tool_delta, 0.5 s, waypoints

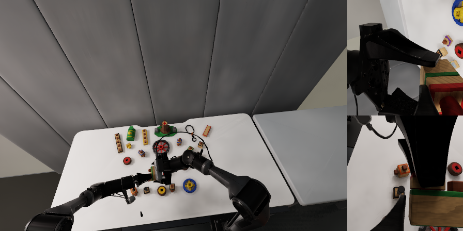R -108 782 313, -75 66 1, -16 -20 97, 77. L -139 789 290, 90 26 34, -33 93 15, 31. Camera 1007, -2 76 65, 100 3 0

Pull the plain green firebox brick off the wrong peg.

R497498511500500501499 L500500500500500500469
